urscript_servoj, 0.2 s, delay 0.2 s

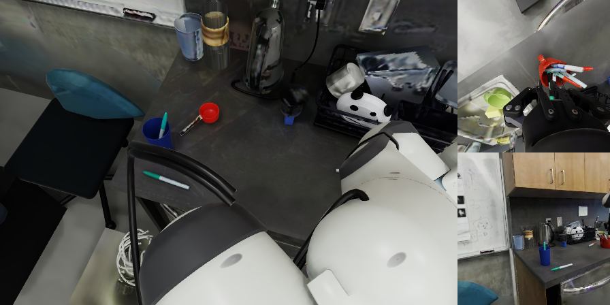R joints -17 -10 -22 -142 5 141 -14, 398 -290 120, 18 1 -98, 48 87 10, 28. Camera 14 -17 836, 47 17 -86, 31 -95 -2
servoj([-0.2899, -0.1715, -0.3776, -2.4819, 0.0841, 2.4579, -0.2503])
rq_move(175)

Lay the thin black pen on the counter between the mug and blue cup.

servoj([-0.2808, -0.2812, -0.2715, -2.5407, -0.0617, 2.5782, -0.1817])
rq_move(176)
